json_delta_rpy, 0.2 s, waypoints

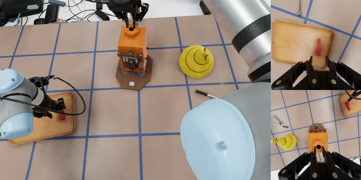R 677 11 304, 1 -1 -100, 19 98 0, 25. L 408 367 70, -2 0 -100, 32 -95 -1, 52. Camera 166 -19 798, 42 4 -91, -3 -100 -5

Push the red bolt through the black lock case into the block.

{"right": {"position": {"x": 1.4, "y": -0.4, "z": -5.0}, "rotation": {"roll": -0.1, "pitch": 0.4, "yaw": 0.4}}, "left": {"position": {"x": -0.1, "y": 0.0, "z": -0.1}}}
